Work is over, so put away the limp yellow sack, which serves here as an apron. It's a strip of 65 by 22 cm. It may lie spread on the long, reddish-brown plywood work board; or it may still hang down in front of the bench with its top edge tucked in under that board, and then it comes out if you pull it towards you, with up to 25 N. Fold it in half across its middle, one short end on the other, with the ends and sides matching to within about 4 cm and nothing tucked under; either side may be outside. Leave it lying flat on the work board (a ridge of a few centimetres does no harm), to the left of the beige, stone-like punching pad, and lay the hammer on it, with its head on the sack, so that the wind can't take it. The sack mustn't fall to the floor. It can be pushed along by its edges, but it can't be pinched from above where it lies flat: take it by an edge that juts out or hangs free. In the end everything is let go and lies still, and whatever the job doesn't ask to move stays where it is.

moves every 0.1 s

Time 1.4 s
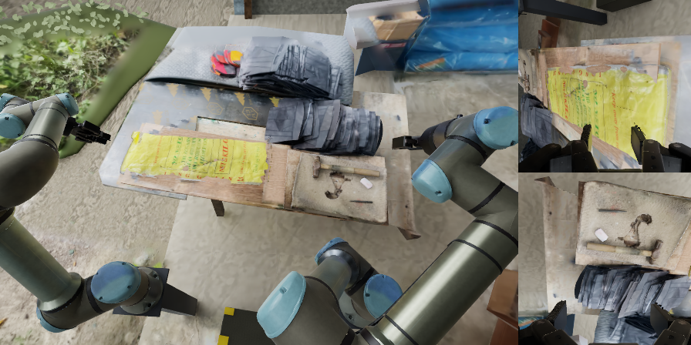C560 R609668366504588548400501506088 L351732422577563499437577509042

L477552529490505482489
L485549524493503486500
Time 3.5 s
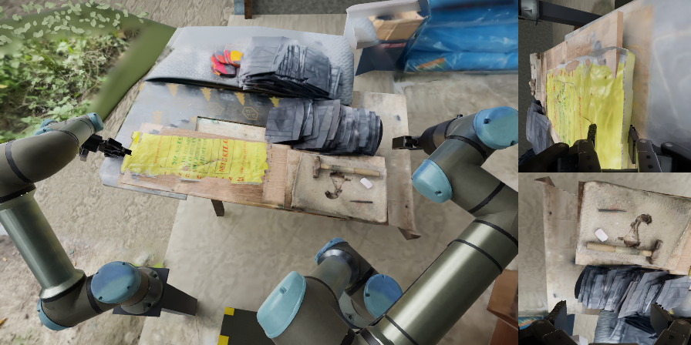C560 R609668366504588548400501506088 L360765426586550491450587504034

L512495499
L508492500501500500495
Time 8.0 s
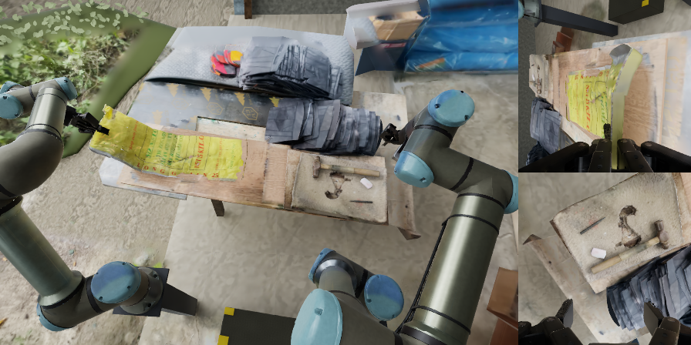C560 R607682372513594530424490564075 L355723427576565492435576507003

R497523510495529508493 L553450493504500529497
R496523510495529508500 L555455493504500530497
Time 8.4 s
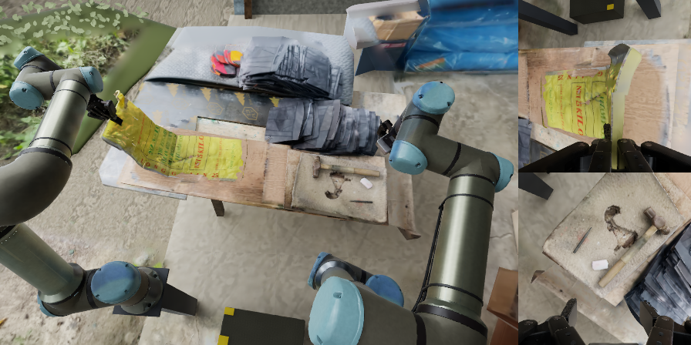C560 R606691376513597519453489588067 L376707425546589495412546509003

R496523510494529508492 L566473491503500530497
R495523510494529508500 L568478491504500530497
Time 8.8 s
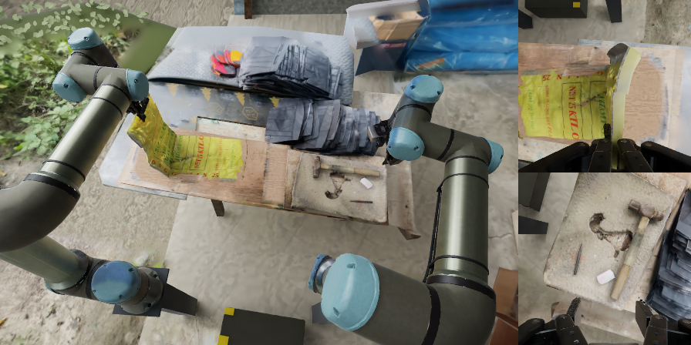C560 R604699379508599507489494599059 L401699422510600500401510510003

R496523510494530508492 L571502491503500531497
R495523510495529508500 L571508491503500531497
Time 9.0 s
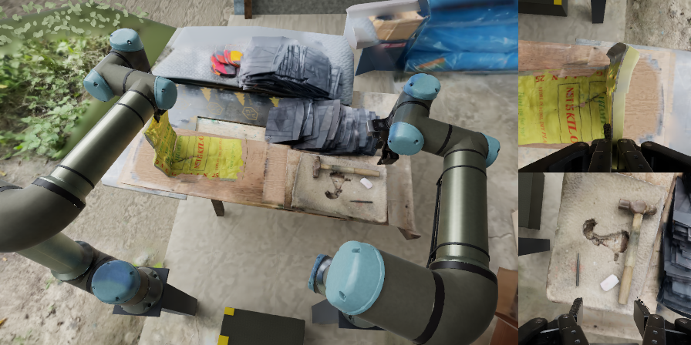C560 R603704381503600502508497600055 L414699420490600501401490511003

R496514507497519505500 L570516492504500530497
R498506503499508503500 L569521492504500530497
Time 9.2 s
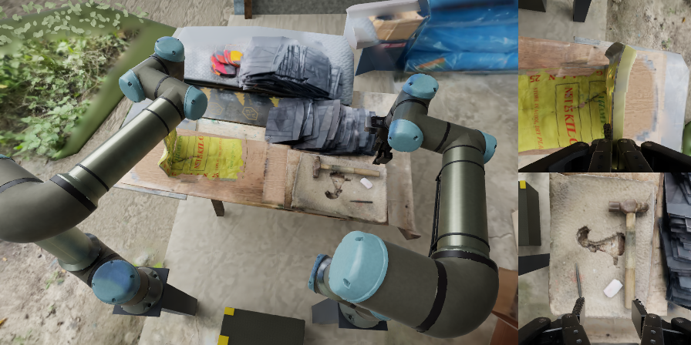C560 R603706382500600501520499598053 L427702419472596504405471510003

L566529492504500530497
L565533493503500531497
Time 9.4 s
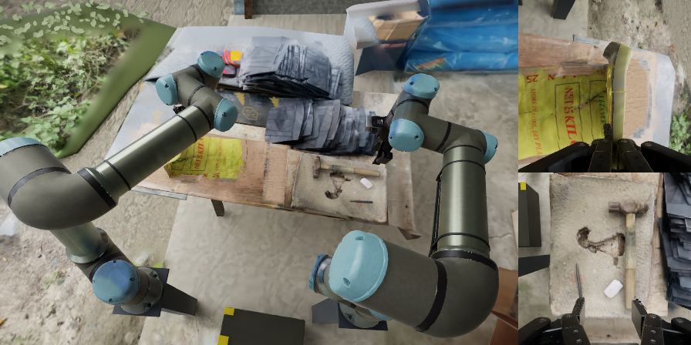C560 R603706382500600500520500598053 L436706418458591505410458509003

L561541494503500531497
L559545494503500531497
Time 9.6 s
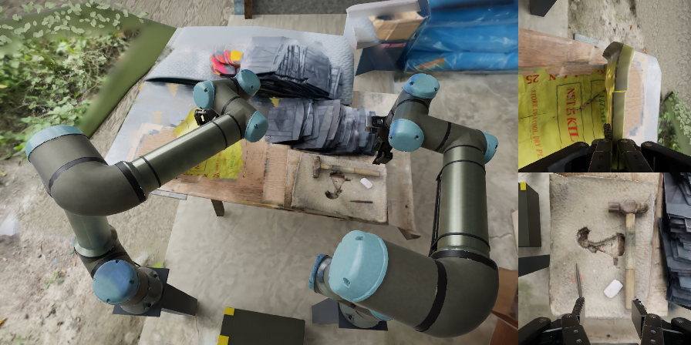C560 R603706382500600501520500598053 L447712417441581506420441509003

L552553494504500530497
L547557495504500529497
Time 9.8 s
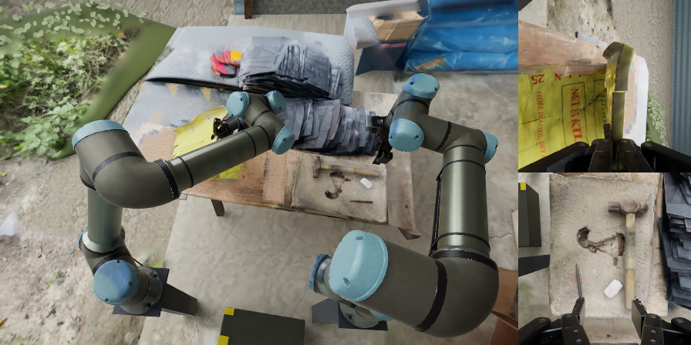C560 R603706382500600500520500598053 L460724416424565508436424506003

L536555496503500521497
L528550498501500513497
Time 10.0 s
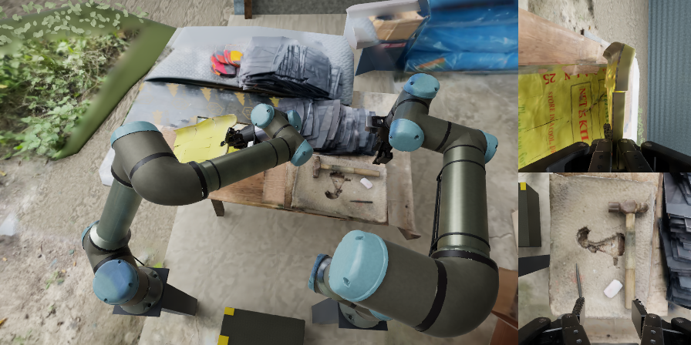C560 R603706382500600500520500598053 L465731415417555509445416505003

L519543498500500505497
L516541499
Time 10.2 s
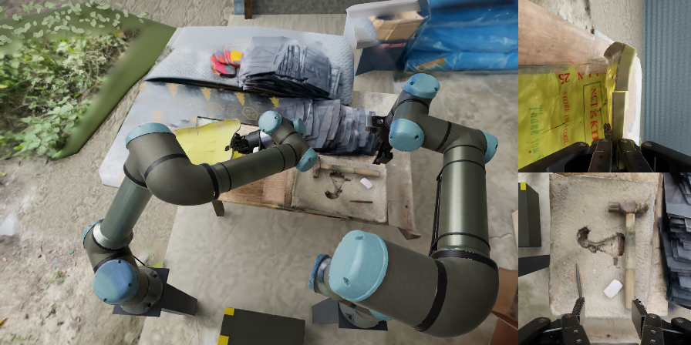C560 R603706382500600500520500598053 L470741415415552509449414505003

L514540498
L514540498
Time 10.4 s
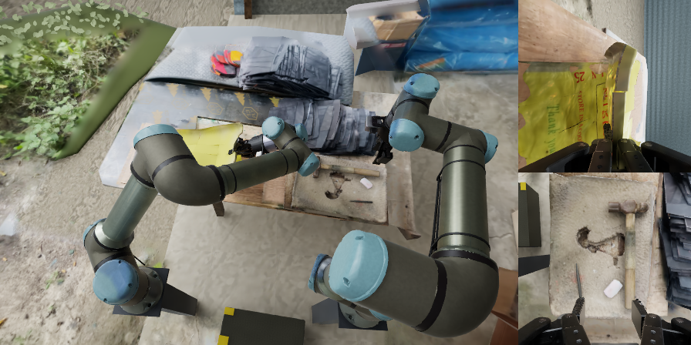C560 R603706382500600500520500598053 L472748415415552509449414505003

L515540498
L515540498
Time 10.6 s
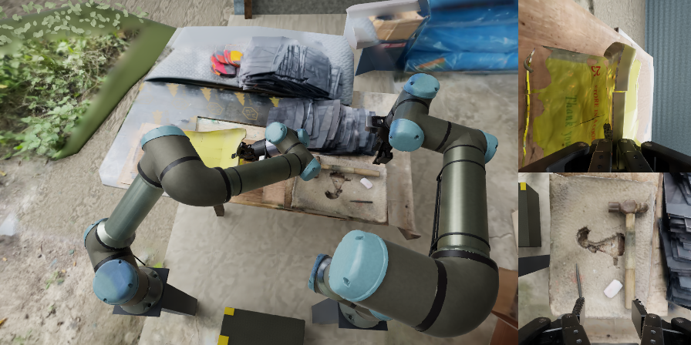C560 R603706382500600500520500598053 L475755414415552509449414505003

L509526499
L503513499
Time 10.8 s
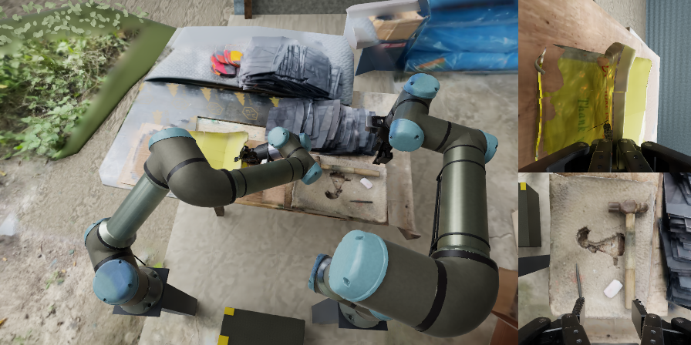C560 R603706382500600500520500598053 L477759414415552509449414505003

L499502500
L499502500
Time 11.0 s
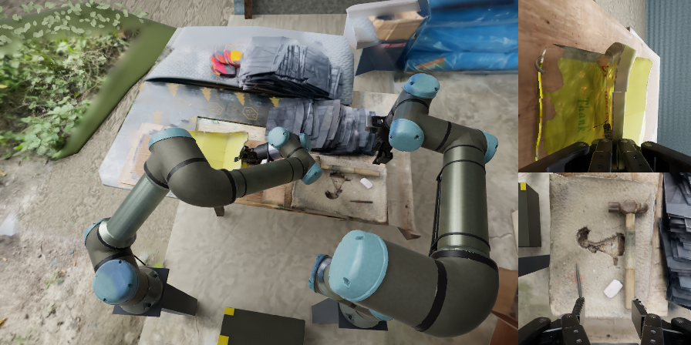C560 R603706382500600500520500598053 L477759414415552509449414505003

L499502500
L499502500
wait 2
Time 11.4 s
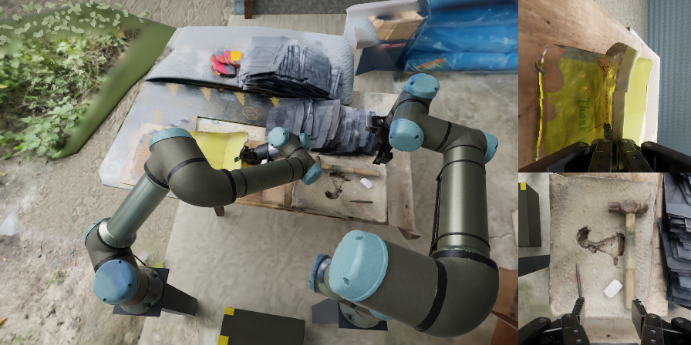C560 R603706382500600500520500598053 L477759414415551509449414505003

hold
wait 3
L501501500500500500514
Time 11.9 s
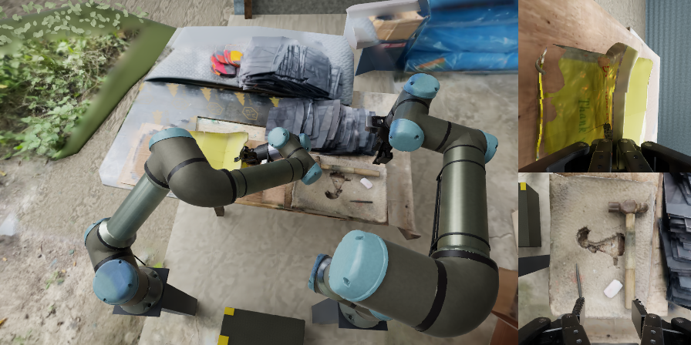C560 R603706382500600500520500598053 L477760414415551509449414505003

L503502500500500500509
L504503499500500500522
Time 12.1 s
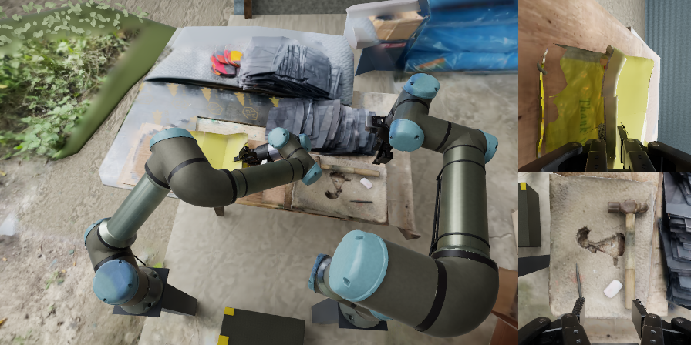C560 R603706382500600500520500598053 L477760414415551509449414505013

L505503499500500500511
L520502496500500500512
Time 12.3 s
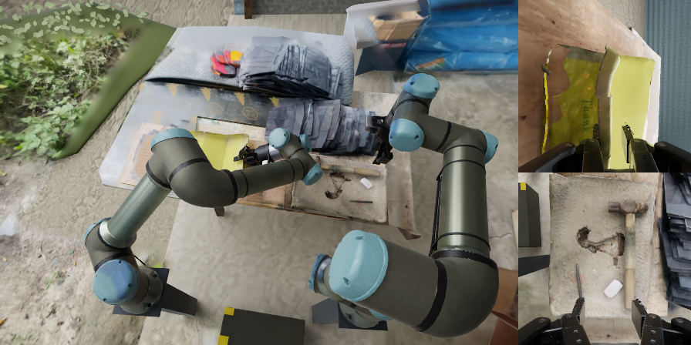C560 R603706382500600500520500598053 L477761414415551509449414505024

L535500493
L543494491500500499500
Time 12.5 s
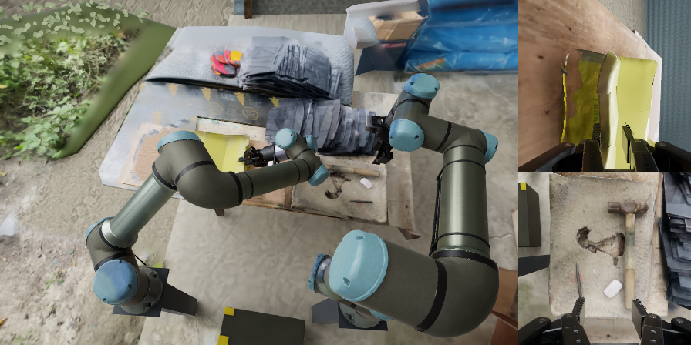C560 R603706382500600500520500598053 L483761413415551509449414505025

L539489491500500498500
L520465494499500493500
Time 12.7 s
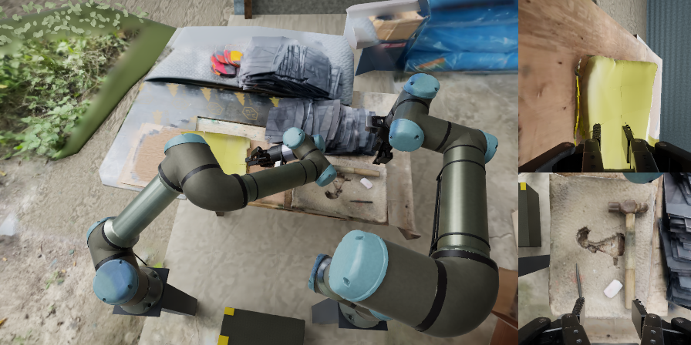C560 R603706382500600500520500598053 L491758411415553509448415505025

L503444496498500489500
L485430498497500486500
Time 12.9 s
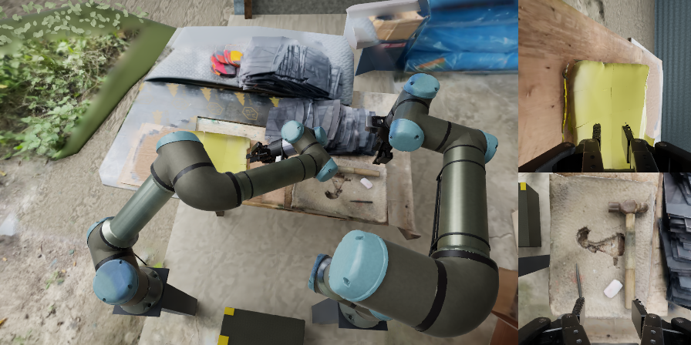C560 R603706382500600500520500598053 L491751411418557509444418506025

L481432499498500486500
L468444499498501485500
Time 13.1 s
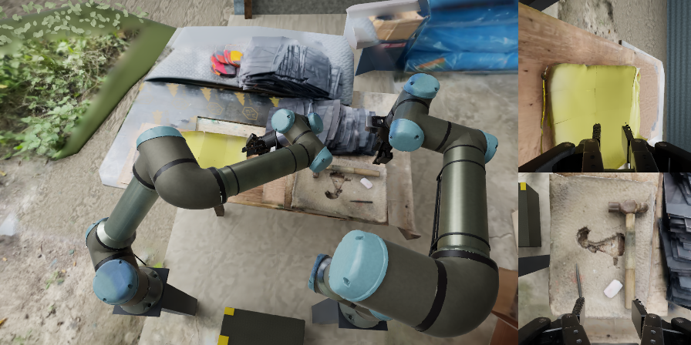C560 R603706382500600500520500598053 L487736410425566508435424508025

L459454498498501485500
R492511507 L443468497497501484506
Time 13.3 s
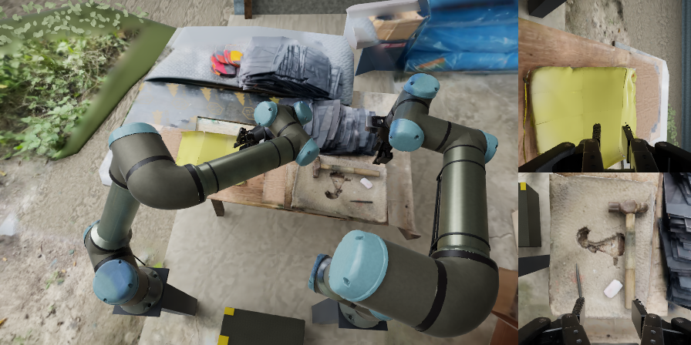C560 R603706382500600501520500598053 L478728410432573507428431509025

R484521514 L437475496498501483506
R476531521 L430481495498501483509
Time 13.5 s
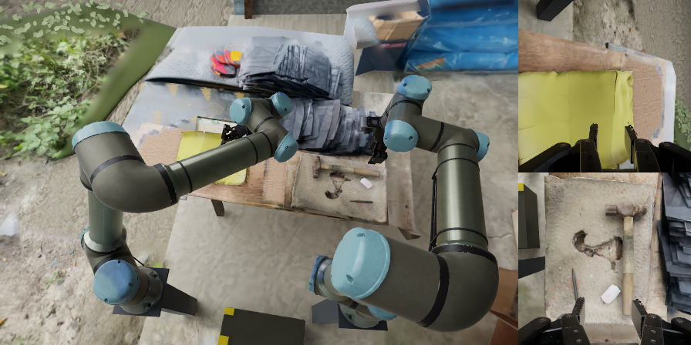C560 R599711385500600501520499598053 L466725409440579506421439511031

R475532521 L430481495498501483500
R474533522 L429482496497502483507
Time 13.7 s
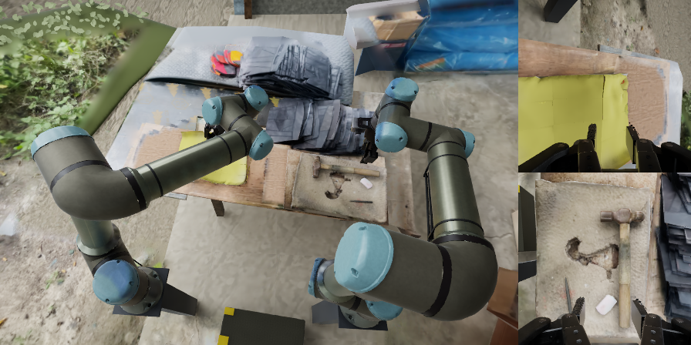C560 R595716389500600501520499598053 L454721408448585506415448512035

R474533521 L429481496498502483500
R474533521 L429482496498502483507
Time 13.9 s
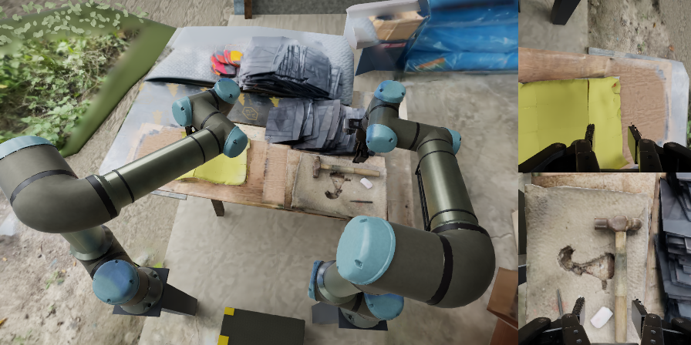C560 R590722393500600501520499598053 L441718407458591505411458514038

R473533521 L429482495498501483500
R473532521 L429482496498501483506
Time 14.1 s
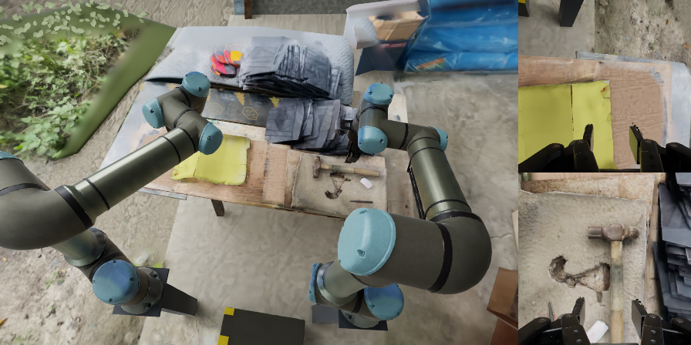C560 R586728397500600501520499598053 L428715406468595504407468515042

R474533522 L430482496498501483500
R475533522 L430482496498502484506
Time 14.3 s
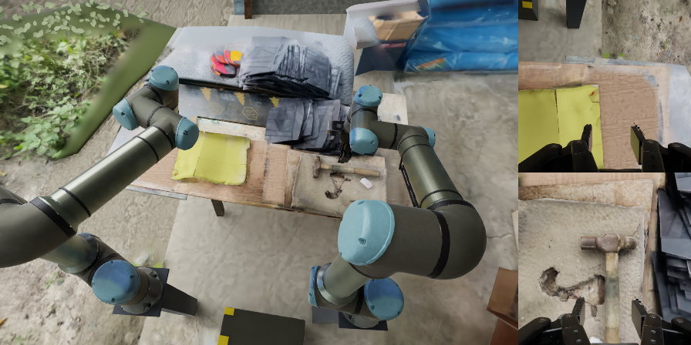C560 R581734401500600500520500598053 L415712406478597503404478516045

R474532522 L430482495498502483500
R483520514 L429482495498501483507
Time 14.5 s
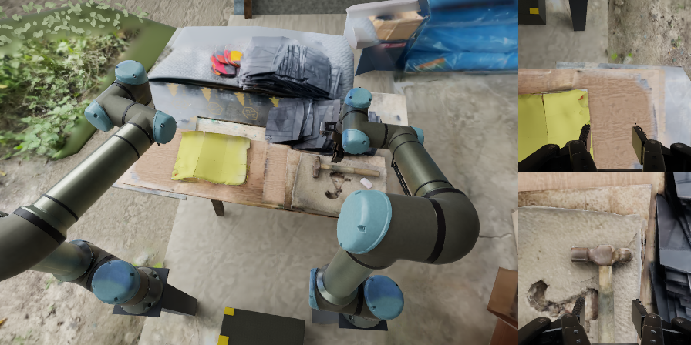C560 R577740404500600500520500598053 L402709405488599502402488517048

R492508506 L429482496498501483500
L455488498499501490500
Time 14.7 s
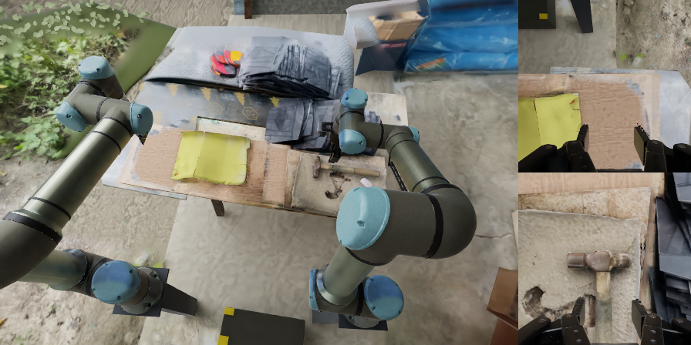C560 R576741405500600500520500598053 L390707404498600500402498518052

L481493499500501496500
L502498500
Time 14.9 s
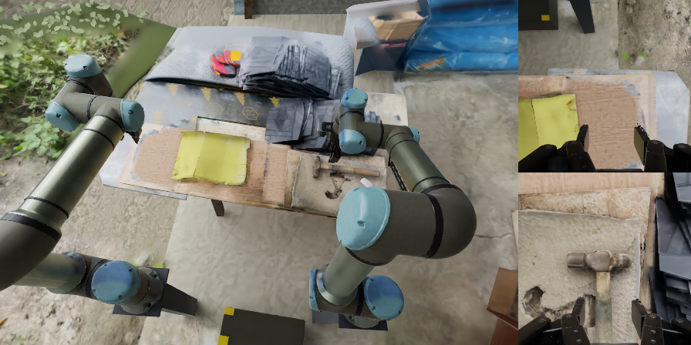C560 R576741405500600500520500598053 L387706404500600500402500518052

hold
hold
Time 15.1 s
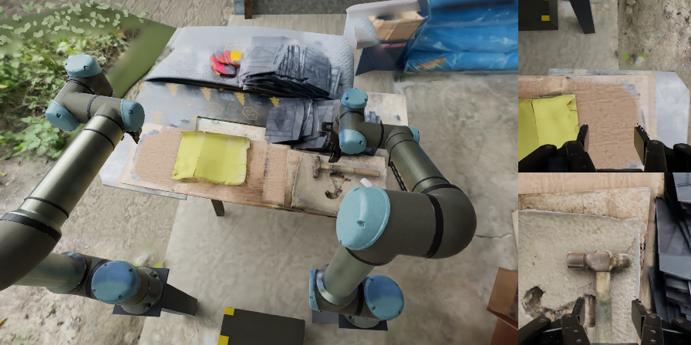C560 R576741405500600500520500598053 L387706404500600500402500518052

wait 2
R499520498500499500494
R498539496500499500494
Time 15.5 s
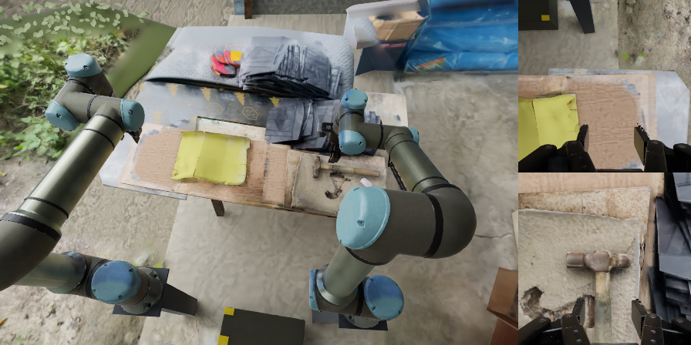C560 R576744405500600501520499598050 L388705404500600500402500518052

R497552495499499500493
R498548497
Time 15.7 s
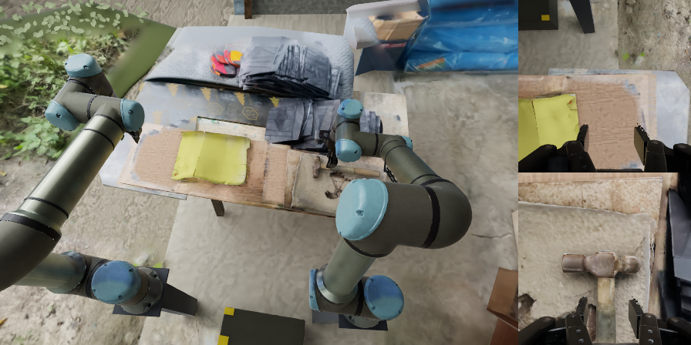C560 R575753404500600500519500598046 L388705404500600500402500518052

R499537498
R500528498
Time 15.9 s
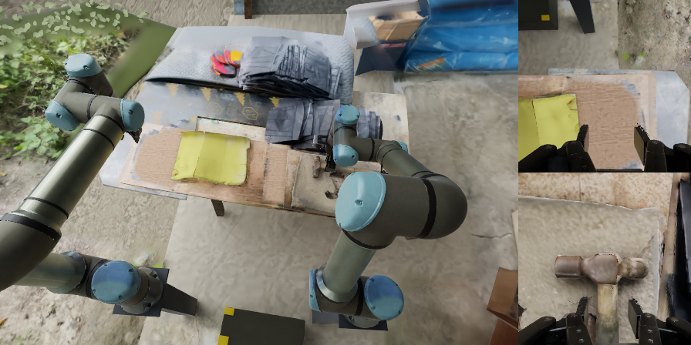C560 R575758404500600500519500598046 L388705404500600500402500518052

R500514499500500500485
R500507499500500500485
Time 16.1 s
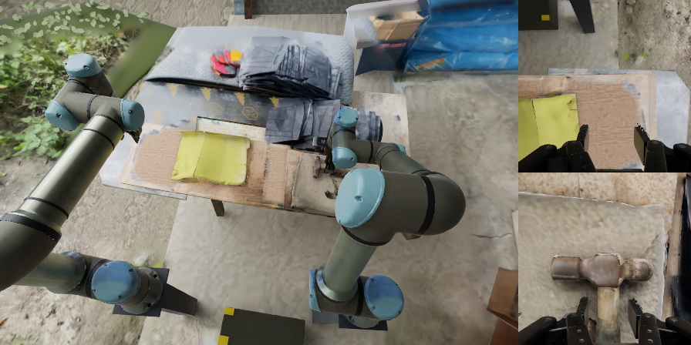C560 R575761404500600500519500598045 L388705404500600500402500518052

R500502499500500500485
R500502499
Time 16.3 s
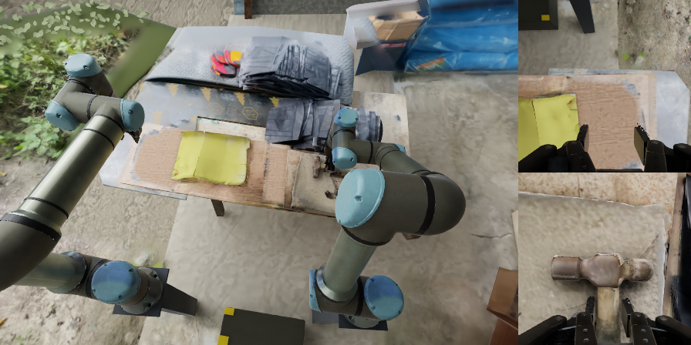C560 R575762404500600500519500598031 L388705404500600500402500518052

hold
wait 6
R500500500500500500485
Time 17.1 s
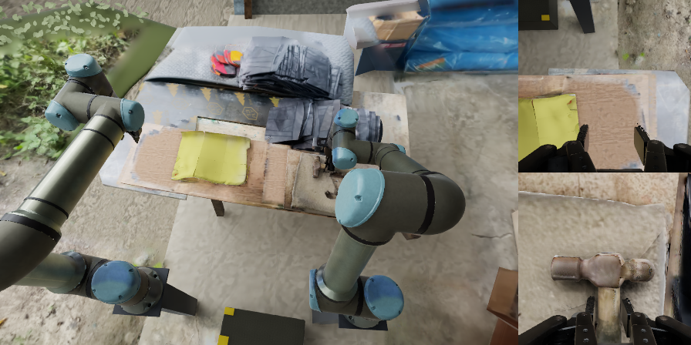C560 R575762404500600500519500598031 L388705404500600500402500518052

R500500500500500500485
R500500500500500500486
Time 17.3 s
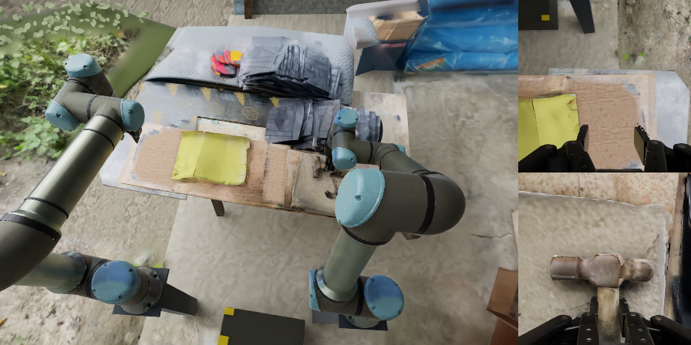C560 R575762404500600500519500598023 L388705404500600500402500518052

R500500500500500500493
R500500500500500500493
R500500500500500500493
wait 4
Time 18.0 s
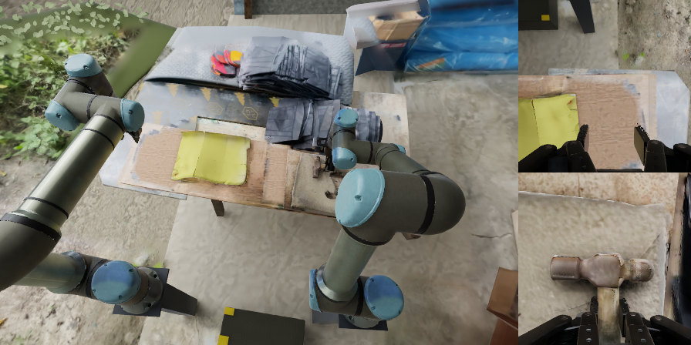C560 R575762404500600500519500598023 L388705404500600500402500518052

R500500500500500500478
hold
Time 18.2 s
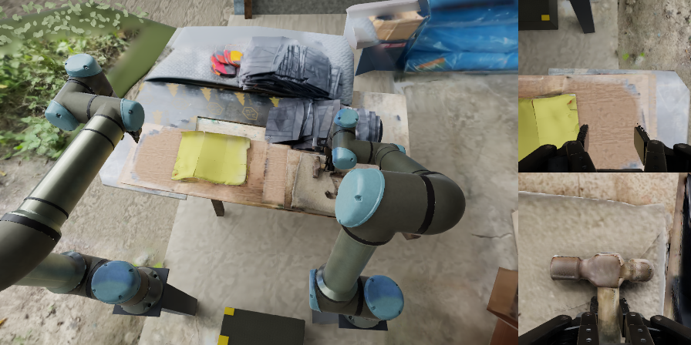C560 R575762404500600500519500598023 L388705404500600500402500518052

hold
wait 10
R500487500
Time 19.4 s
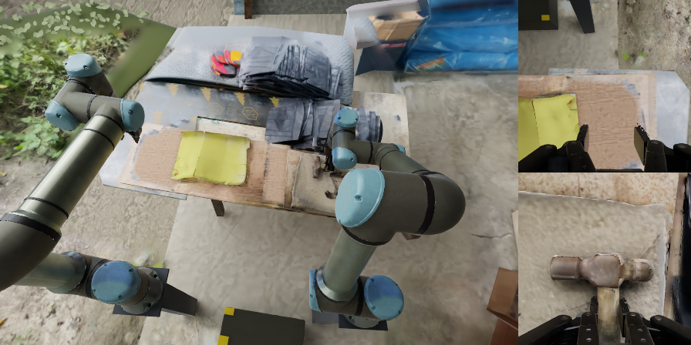C560 R575762404500600500519500598023 L388705404500600500402500518052

R500475500
R497455501500502500490
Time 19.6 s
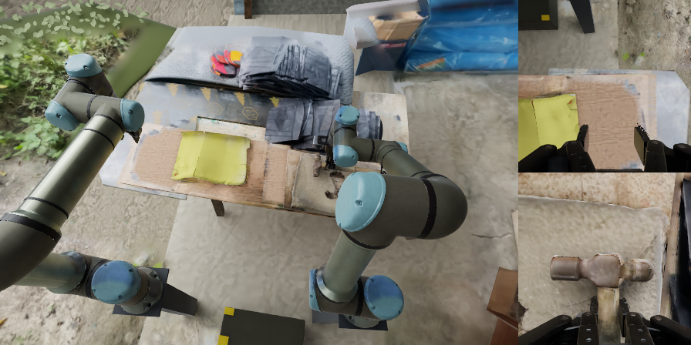C560 R575757403500600500519500598023 L388705404500600500402500518052

R493445503500504499490
R475459506499516499490
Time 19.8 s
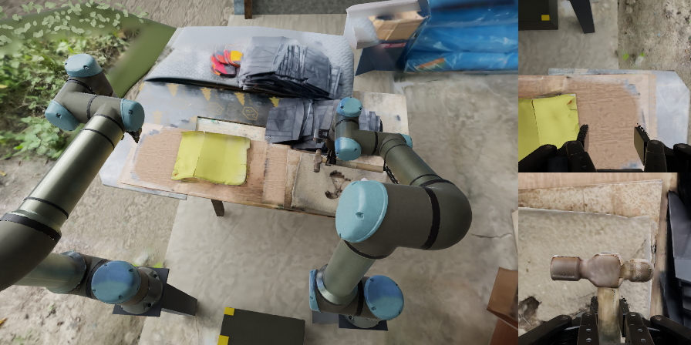C560 R573747404500600499523501597023 L388705404500600500402500518052

R461481508499526499490
R449499508498533500490
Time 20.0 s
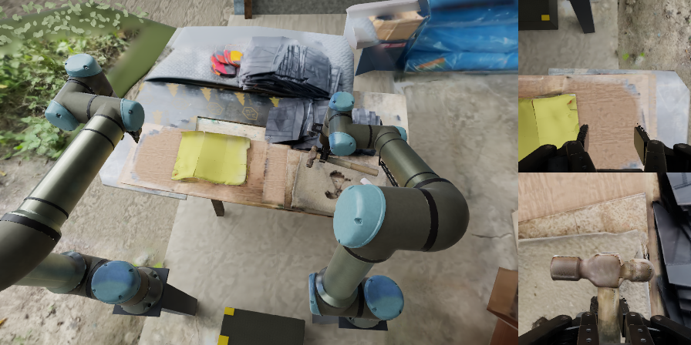C560 R566745405500600498540502591023 L388705404500600500402500518052

R449500509498533500490
R448500509497533500490
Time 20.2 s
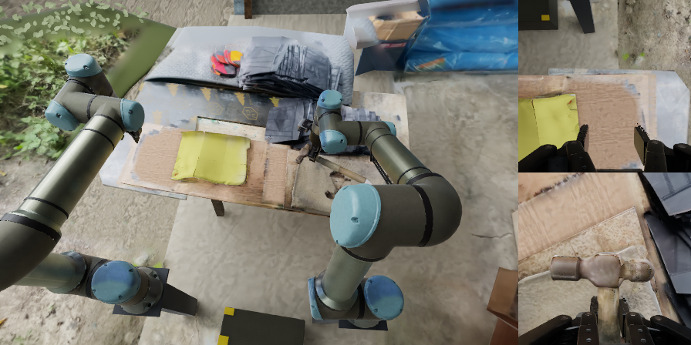C560 R556745406500600496559503581023 L388705404500600500402500518052

R448501509497533500490
R448501509497533500490
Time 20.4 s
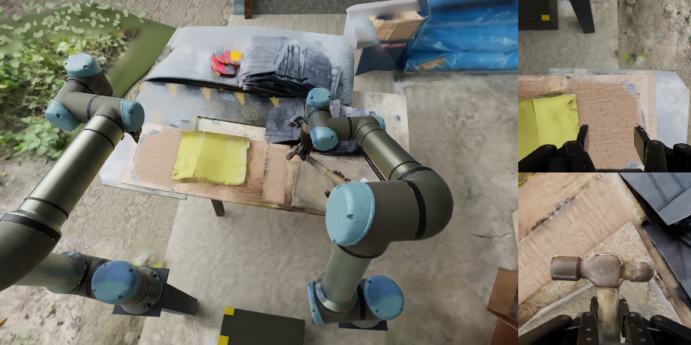C560 R547746408499600494574504567023 L388705404500600500402500518052

R448501509497533500490
R448500509498533500490
